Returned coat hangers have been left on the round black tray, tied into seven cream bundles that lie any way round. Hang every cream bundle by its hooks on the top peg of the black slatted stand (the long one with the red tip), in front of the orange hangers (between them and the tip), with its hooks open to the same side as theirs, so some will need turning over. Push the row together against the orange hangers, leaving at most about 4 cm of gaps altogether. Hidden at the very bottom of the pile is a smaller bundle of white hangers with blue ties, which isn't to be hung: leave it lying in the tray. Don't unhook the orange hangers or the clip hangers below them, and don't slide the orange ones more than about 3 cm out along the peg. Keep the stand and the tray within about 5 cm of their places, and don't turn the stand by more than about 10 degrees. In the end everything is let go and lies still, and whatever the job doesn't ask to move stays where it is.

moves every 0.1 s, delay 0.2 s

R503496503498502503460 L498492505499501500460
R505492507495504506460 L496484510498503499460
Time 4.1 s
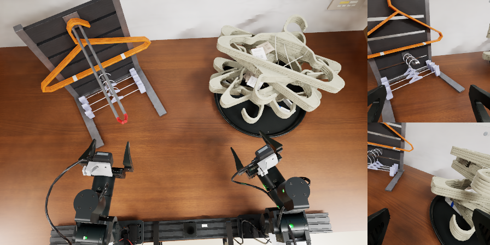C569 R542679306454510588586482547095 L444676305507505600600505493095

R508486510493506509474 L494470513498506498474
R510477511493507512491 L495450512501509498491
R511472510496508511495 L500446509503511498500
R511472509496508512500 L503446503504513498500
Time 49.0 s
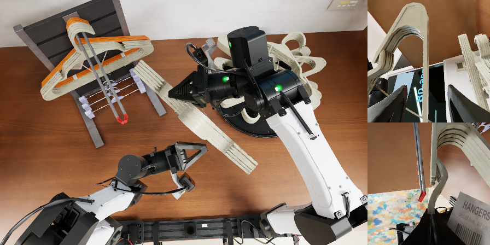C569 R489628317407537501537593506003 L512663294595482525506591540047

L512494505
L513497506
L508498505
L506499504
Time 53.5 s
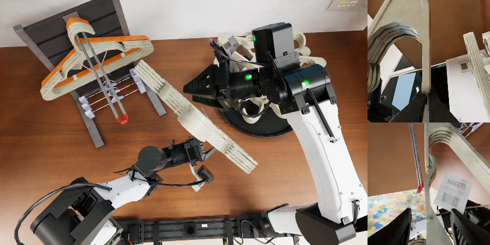C569 R501624316409540504540591502045 L524660298594480526507590543004

R532502511512508486500 L492513504492487499497
R536505516515510482500 L490516506489482498497
R539510520515511480500 L487518510488478498497
R542512522515511478500 L484519514487475498497
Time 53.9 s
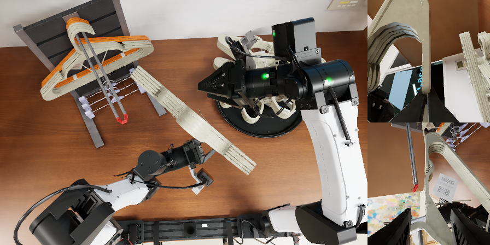C569 R509622317413547512548587507046 L523663297593482532505592539004

R544513522514511477500 L480519516487473497497
R545511522513511476500 L478518515488472497497
R532509516509508483500 L482513514492478498497
R533509516509508483500 L480511513493477498497
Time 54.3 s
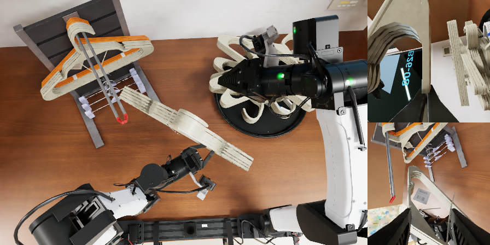C569 R522625323426561529566574512046 L521669298584486552499596527004

R537510517508509481500 L477510511493476498497
R531507514507507484500 L481511508494481499497
R534506515507508483500 L477508509494479499497
R539504517508508481500 L473507507494476499497
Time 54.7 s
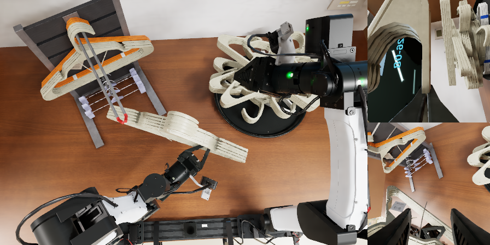C569 R531628327439568540577562512046 L517672300574489566497598521004

R533503514507507484500 L477506505496480500497
R535503516507507483500 L472507505496478500497
R539504518508508481500 L467509504495476501497
R534503515506508484500 L472508502496481501497
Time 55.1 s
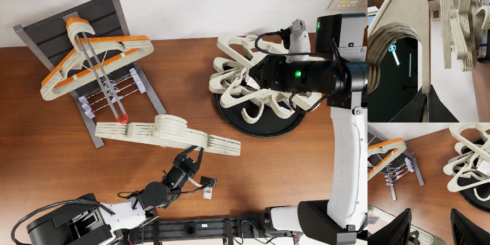C569 R541629332455574550588547509046 L511672301558490581496599515004

R536505515505508483500 L467507501495479500497
R540505516505509481500 L463510498494477500497
R535506514504508484500 L469509498495481500497
R535508513503508484500 L467510499495479500497
